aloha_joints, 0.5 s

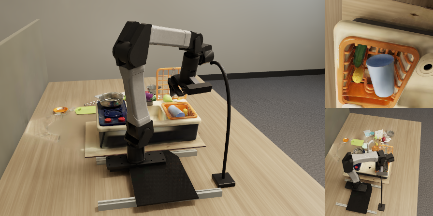R joints -61 82 72 -74 -16 107, 206 -198 189, 28 5 -96, -20 98 -1, 54. Camera -903 115 597, 90 -20 -38, -22 -98 1
[-1.073, 1.439, 1.250, -1.286, -0.274, 1.875, 0.73]

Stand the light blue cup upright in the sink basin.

[-1.173, 1.525, 1.126, -1.205, -0.305, 1.749, 0.73]
